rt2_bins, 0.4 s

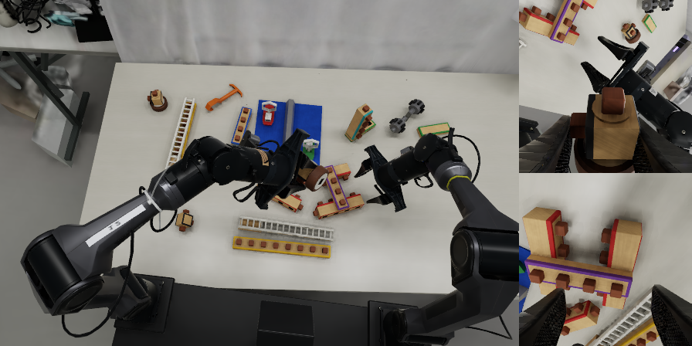R 315 -212 114, -2 35 -94, -86 -48 -16, 63. L 247 -35 306, 25 -70 -67, 67 -37 64, 43. Camera -38 35 950, 39 3 -92, 11 -99 2

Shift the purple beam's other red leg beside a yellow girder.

0 130 126 111 117 138 119 95 128 128 128 128 128 128 255
